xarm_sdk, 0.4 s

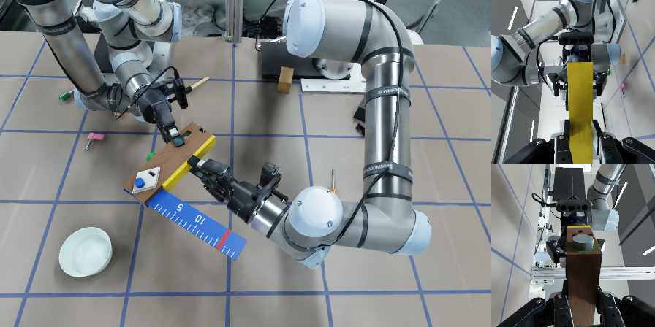R 507 -120 224, 85 53 1, -3 2 100, 31. L 558 -83 224, -59 -80 0, 2 -2 -100, 29. Camera 891 -2 803, -51 5 -86, 1 100 5
right.set_servo_cartesian([507.4, -120.2, 224.3, 89.1, 1.6, 122.3])
right.set_gripper_position(303)
left.set_servo_cartesian([558.3, -82.7, 224.2, -89.8, 1.6, 143.6])
left.set_gripper_position(282)

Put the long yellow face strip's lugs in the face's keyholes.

right.set_servo_cartesian([507.2, -119.8, 224.1, 89.2, 1.6, 122.3])
right.set_gripper_position(2)
left.set_servo_cartesian([562.6, -78.3, 225.2, -89.8, 1.6, 143.6])
left.set_gripper_position(775)
